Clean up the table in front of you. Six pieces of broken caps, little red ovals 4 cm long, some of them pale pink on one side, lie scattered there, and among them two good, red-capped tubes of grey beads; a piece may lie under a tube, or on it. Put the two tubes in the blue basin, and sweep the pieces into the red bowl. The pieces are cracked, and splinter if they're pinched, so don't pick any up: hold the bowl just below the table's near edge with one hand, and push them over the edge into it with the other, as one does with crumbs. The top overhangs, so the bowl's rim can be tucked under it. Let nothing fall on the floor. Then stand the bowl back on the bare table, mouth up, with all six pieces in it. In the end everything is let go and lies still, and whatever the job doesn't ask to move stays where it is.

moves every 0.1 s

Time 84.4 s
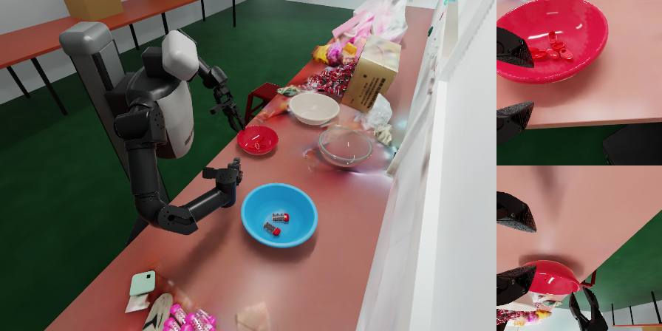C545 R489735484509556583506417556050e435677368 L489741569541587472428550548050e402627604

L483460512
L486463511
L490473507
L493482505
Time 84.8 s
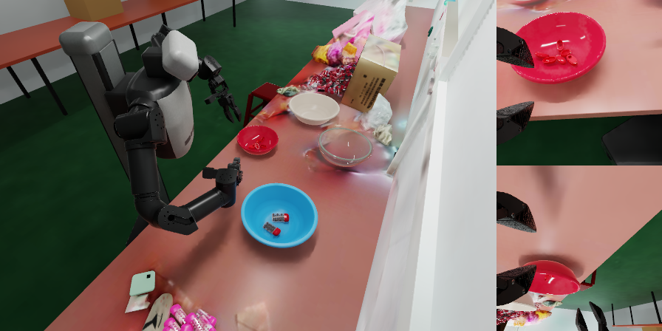C545 R489735484509556583506417556050e435677368 L483729574542586472428550548050e389622600

L496491501
L499496499
L499499497
L499499497
L499499497
L499499497
L499499497
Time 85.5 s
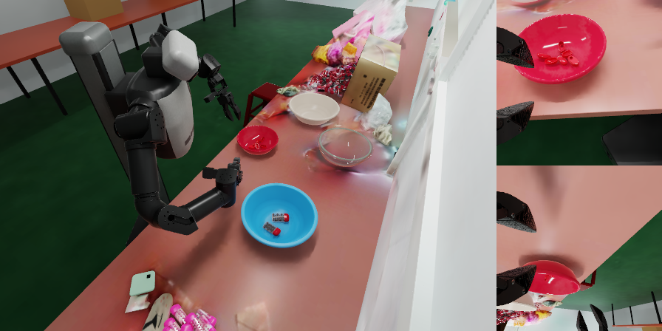C545 R489735484509556583506417556050e435677368 L483728574542586472428551548050e387621599

L499499497
L500500498
hold
hold
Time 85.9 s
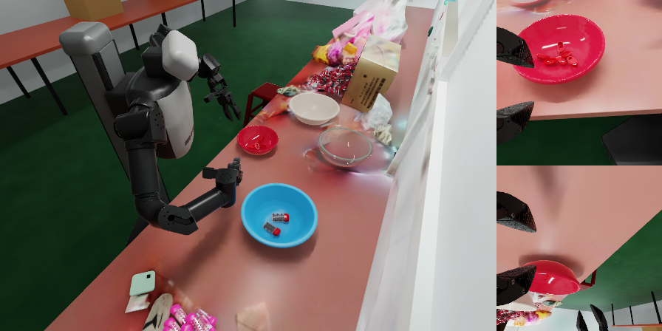C545 R489735484509556583506417556050e435677368 L483728574542586472428551548050e387621599

hold
hold
hold
hold
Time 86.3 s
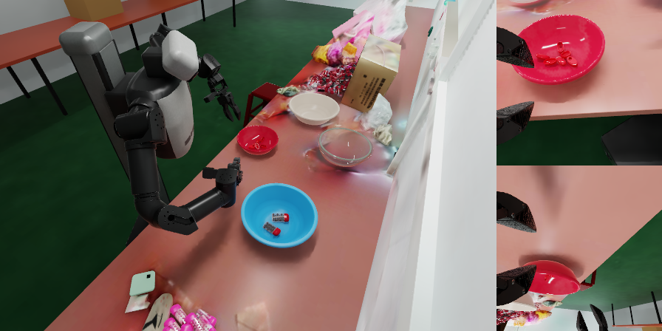C545 R489735484509556583506417556050e435677368 L483728574542586472428551548050e387621600

hold
hold
hold
hold
